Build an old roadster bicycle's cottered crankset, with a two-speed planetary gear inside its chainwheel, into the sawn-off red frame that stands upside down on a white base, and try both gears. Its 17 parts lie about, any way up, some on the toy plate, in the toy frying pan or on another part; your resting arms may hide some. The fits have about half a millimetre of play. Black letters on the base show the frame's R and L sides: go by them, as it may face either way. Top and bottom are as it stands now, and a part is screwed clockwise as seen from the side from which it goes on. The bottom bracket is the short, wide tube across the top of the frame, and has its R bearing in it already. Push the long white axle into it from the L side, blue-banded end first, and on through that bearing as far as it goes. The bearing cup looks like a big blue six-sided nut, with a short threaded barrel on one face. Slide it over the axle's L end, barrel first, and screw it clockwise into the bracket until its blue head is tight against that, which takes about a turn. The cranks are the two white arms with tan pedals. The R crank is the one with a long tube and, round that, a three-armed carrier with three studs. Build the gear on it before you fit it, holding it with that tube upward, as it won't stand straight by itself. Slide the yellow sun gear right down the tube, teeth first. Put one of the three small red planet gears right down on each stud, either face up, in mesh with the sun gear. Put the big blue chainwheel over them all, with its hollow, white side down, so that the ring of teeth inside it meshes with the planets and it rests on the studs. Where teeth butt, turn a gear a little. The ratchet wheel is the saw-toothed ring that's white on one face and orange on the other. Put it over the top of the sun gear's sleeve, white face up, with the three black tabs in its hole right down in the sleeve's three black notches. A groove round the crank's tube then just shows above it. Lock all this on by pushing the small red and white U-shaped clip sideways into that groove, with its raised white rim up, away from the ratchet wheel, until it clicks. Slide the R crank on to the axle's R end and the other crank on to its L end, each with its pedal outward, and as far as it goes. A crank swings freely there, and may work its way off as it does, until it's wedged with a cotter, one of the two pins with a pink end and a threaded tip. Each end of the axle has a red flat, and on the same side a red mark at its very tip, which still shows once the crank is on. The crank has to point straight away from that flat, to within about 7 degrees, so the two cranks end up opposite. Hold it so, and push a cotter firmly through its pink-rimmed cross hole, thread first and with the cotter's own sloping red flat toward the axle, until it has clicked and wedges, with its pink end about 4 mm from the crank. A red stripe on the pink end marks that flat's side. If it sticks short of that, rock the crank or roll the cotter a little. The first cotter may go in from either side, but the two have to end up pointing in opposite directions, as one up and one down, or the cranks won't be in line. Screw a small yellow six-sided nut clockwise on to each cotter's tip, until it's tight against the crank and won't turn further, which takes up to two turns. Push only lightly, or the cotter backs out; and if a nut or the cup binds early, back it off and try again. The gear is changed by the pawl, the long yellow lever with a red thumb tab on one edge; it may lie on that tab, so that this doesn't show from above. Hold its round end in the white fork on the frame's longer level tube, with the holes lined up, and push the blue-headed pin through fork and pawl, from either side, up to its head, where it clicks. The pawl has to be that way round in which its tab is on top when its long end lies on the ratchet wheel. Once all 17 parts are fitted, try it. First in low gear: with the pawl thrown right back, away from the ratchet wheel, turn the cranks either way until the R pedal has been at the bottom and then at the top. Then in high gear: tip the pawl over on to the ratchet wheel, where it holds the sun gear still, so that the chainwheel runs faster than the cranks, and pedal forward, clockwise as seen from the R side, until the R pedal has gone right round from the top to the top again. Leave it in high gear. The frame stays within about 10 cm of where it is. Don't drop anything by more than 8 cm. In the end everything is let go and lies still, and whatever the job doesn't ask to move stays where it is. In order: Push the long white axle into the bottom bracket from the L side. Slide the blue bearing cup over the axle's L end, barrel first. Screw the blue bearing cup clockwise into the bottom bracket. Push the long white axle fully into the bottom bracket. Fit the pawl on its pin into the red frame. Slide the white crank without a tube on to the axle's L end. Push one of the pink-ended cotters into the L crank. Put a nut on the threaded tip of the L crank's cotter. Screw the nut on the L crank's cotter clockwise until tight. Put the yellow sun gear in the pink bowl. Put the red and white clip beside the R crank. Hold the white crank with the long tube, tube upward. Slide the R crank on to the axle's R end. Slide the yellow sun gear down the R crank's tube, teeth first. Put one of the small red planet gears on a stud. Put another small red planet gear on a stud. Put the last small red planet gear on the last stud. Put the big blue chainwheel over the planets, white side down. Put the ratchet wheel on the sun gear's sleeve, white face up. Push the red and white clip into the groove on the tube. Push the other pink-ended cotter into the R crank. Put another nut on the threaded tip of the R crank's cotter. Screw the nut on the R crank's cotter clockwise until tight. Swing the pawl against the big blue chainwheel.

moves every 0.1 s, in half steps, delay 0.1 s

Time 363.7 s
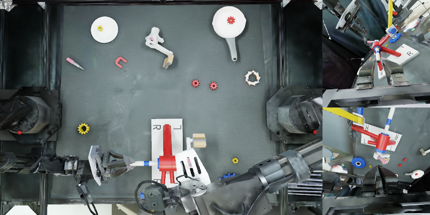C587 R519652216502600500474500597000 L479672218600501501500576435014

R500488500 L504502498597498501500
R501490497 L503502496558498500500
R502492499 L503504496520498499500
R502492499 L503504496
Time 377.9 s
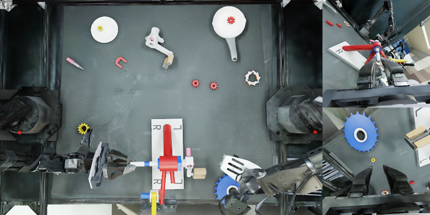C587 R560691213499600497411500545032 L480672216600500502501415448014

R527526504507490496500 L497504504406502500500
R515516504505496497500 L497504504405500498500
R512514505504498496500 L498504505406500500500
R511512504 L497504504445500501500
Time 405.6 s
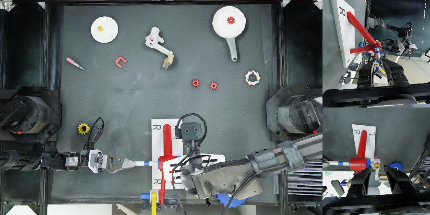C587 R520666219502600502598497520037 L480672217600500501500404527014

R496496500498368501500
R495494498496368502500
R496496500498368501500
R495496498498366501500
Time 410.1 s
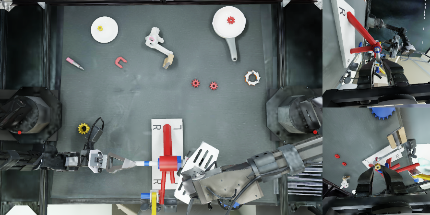C587 R519667219503600503446504416016 L480672217600500501500404527014

R497500499501612502490
R500500500500500500490
R500500500500500500490
R500500500500508500490
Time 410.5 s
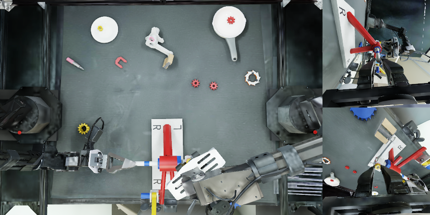C587 R519667219502600503421504439016 L480672217600500501500404527014

R500500500500518500490
hold
hold
hold
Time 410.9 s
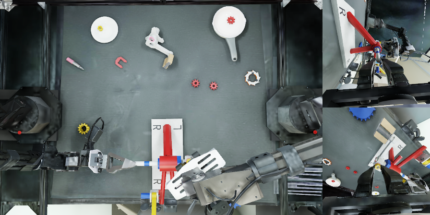C587 R519667219502600503418504442016 L480672217600500501500404527014

R500502500500518500490
R500502500500534500490
R501502502500542500490
R500500500500544500490
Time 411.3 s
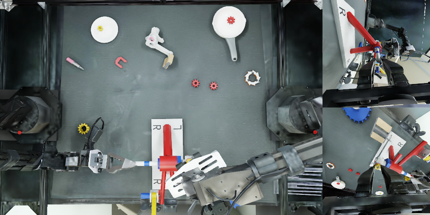C587 R519667219502600503412503453016 L480672217600500501500404527014

R500500500500500500490
R500500500500500500490
hold
hold
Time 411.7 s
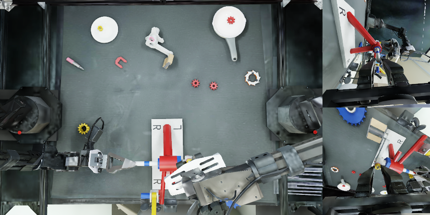C587 R519667219502600503408503461016 L480672217600500501500404527014

hold
hold
R500498500500502500520
R500500500500500500520
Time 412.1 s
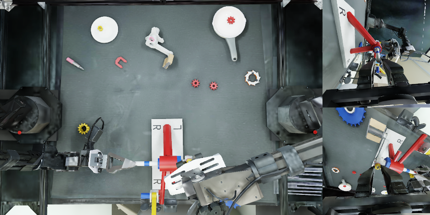C587 R519667219502600503407503463017 L480672217600500501500404527014

R500498500500500500517
hold
hold
hold
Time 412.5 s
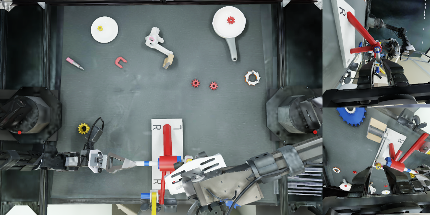C587 R519667219502600503407504463034 L480672217600500501500404527014

hold
hold
hold
hold
R496500497
hold
R496500497
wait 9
R497478499
R496458497
R497436499
R502428499
R504430498 L501500502534500501500
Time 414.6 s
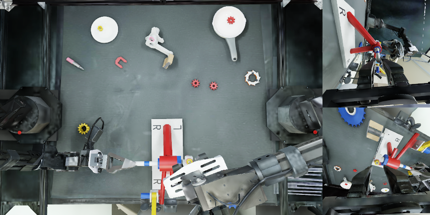C587 R518660219501600503407502464035 L480672217600500501500404527014

R504440498 L501502502572502500500
R504464500 L501500502590502502500
R504484498 L500500500595502502500
R501494497 L500500500595500502500
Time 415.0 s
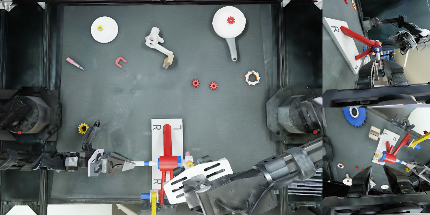C587 R518651219501600503407502464035 L480672217600500501500401484014

R504498498 L500500500595500502500
R504502498 L500500500594500500500
L500500500594500500500
L502500499594500500500
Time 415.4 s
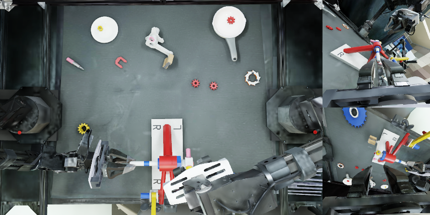C587 R518651219501600503407502464035 L479672217600500501500430429014

L501500502595500502500
L502500499559500502500
L502500499522498500500
L502500499
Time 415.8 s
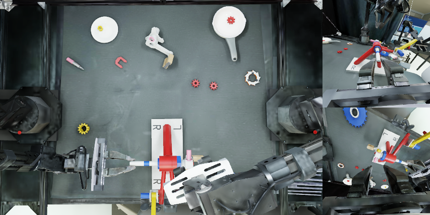C587 R518651219501600503407502464035 L479672217600500500500472404014

hold
hold
hold
L502498499498500501521
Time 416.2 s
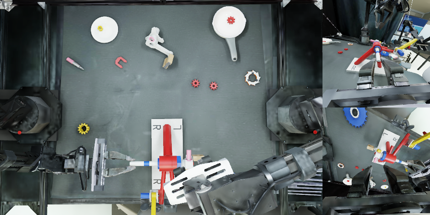C587 R518651219501600503407502463035 L479673217600500501501473404014

L502500499500500500521
L503492496499500498513
L502490495
L502490495
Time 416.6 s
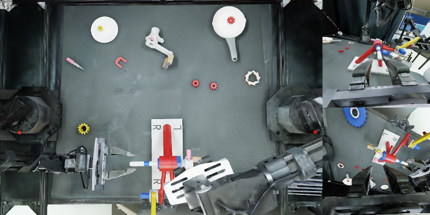C587 R518651219502600503407502463035 L479674218600502502502473404034

L502490495
L502490495
L502490495
L502494495
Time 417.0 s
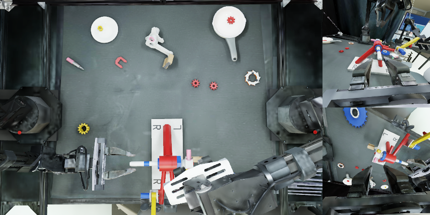C587 R518651219502600503407502463035 L479674218600502502502473404034

L503494496
hold
hold
hold
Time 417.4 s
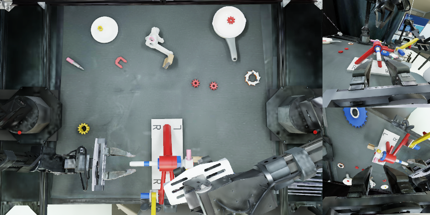C587 R518651219502600503407502463035 L480673217600501501502473404034

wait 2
L471496501
L442494500497502499500
L426462508481514507500
L428432521466524513500
L433422540462530517521
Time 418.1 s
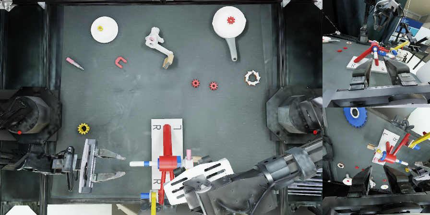C587 R518651219502600503407503463035 L471667216600501496497465406034

L433426545464534518521
L431450546479534517512
L430468544495532516500
L431500541514526520500
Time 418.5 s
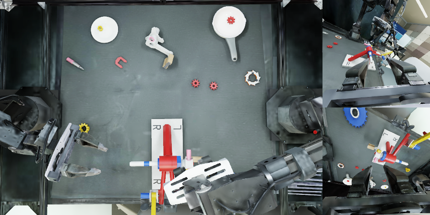C587 R518651219502600503407503463035 L460651223597505475482445419055

L432526543527520522500
L430560539541516533500
L433582540548514543500
L439598539550510555500
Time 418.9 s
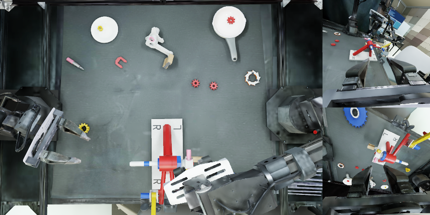C587 R518651219502600503407503463035 L447653230591521465477456413055

L446592536548508559500
L454586530545510563500
L461580529541510564500
L469576527537508569500
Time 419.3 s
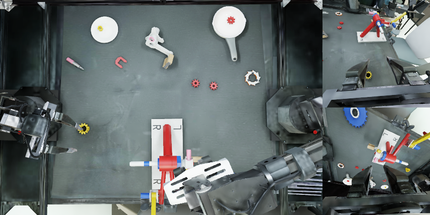C587 R518651219502600503407503463035 L438669236576558470482475405055

L471574523533508571500
L474568520531508570500
L475566517531510570500
L476562514530510568500
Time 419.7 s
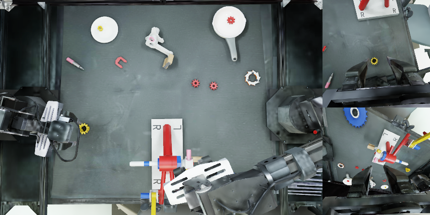C587 R518651219502600503407503463035 L433681240544588482484489402055

L477562512530512568500
L480552510524508557500
L484544508520506548500
L493524504510502529500
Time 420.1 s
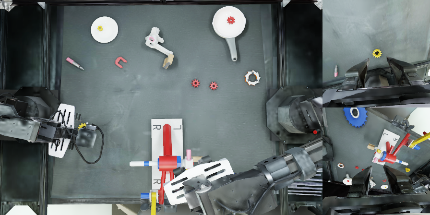C587 R518651219502600503407503463035 L429691242509600496479498402055

L496512500505500515500
L499504498501500506500
L499502498
L499502498
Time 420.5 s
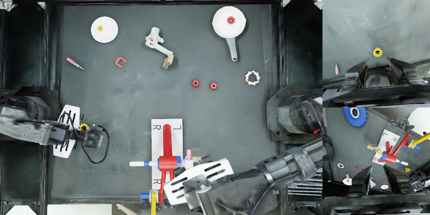C587 R518651219502600503407503463035 L428693243501600499478499402055

hold
hold
hold
hold
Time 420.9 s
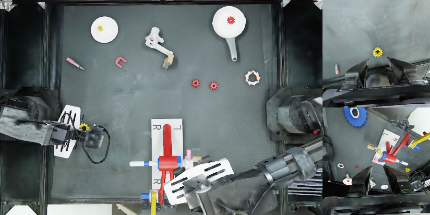C587 R518651219502600503407503463035 L428693243500600499478499402055

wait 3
L500520500501500502500
L498536501503500505500
L496542500504500507500
L492542502503500505500
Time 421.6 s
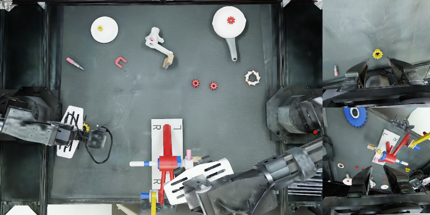C587 R518651219502600503407503463035 L429696242499600499479499402055

L487536502
L487532504502502504500
L487524504
L487522504
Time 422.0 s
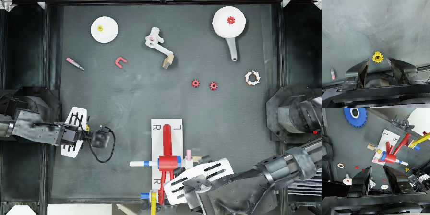C587 R518651219502600503407503463035 L429701242497600500479499402055

L487522504
L487524504
L485524505
L487518504
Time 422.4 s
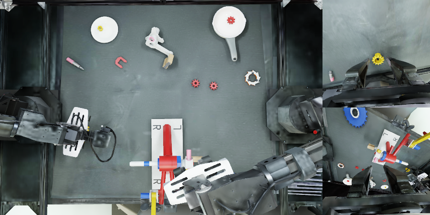C587 R518651219502600503407503463035 L429703242497600500479500402055

L487512504
L487508504
L487508504
L487508504
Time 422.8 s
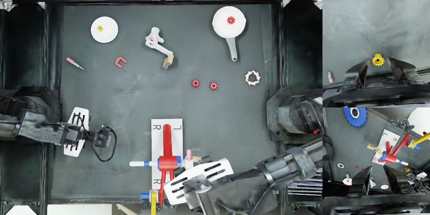C587 R518651219502600503407503463035 L429704242497600500479500402055

L487506504
L490504503
L494504501
hold
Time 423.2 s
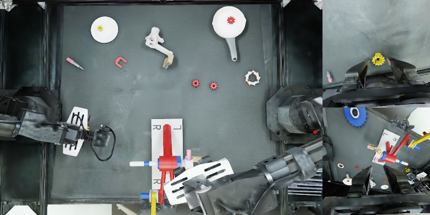C587 R518651219502600503407503463035 L428705242496600501478500402055

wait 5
L500500500500500500495
L500500500500500500495
L500500500500500500492
L500500500500500500492
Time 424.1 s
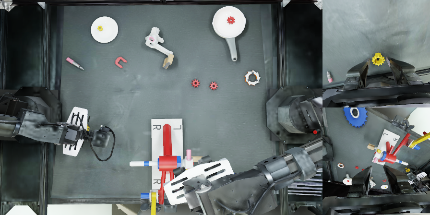C587 R518651219502600503407503463035 L428705242496600501478500402049

L498500501501500502492
L500500500500500500492
L500500500500498500492
L500500500500500500492
